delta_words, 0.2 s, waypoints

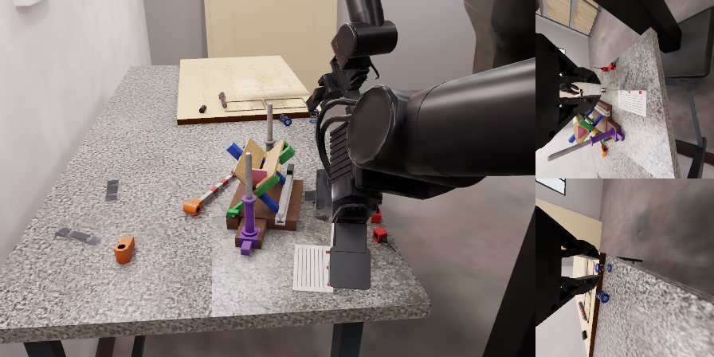R 148 451 1255, -28 71 64, -92 0 -40, 38. L 113 397 600, 7 71 71, -100 0 9, 25. Camera 499, 0 48 88, 100 0 0

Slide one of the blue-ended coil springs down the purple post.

R left 3 down 5 away 4 tipaway 0 close 1 L right 0 tipaway 0 open 1
